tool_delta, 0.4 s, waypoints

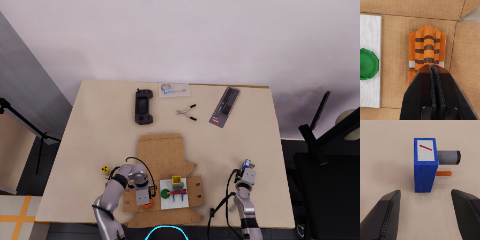R 324 1041 297, 32 51 80, 93 0 -37, 45. L -137 1024 185, 5 93 -35, -99 -1 -16, 3. Camera 1098, 1 87 48, 100 -2 0

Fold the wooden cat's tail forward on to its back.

R500500500500500500501 L492501512500500500499
